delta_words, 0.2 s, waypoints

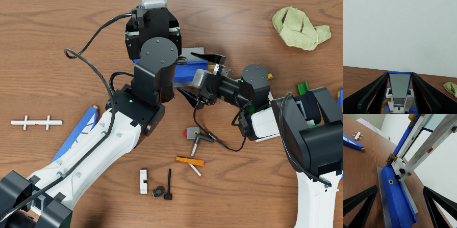R 44 814 409, -85 16 51, 36 -54 76, 91. L -39 589 431, -8 10 99, 100 -3 9, 46. Camera 901, 0 94 34, 100 0 0

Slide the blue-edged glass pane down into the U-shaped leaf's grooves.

R near 1 tipaway 0 L left 2 down 1 away 1 tipaway 0 close 11
